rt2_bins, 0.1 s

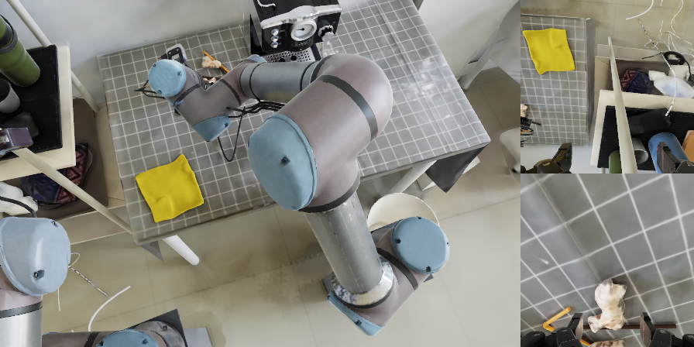R 621 -19 784, 43 -26 -86, 50 86 -1, 63. L 377 357 1158, 48 0 -88, 3 100 1, 88. Camera -25 50 1743, 33 -13 -93, -36 -93 0

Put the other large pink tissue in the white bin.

0 129 127 125 128 128 128 74 128 128 128 128 128 128 0
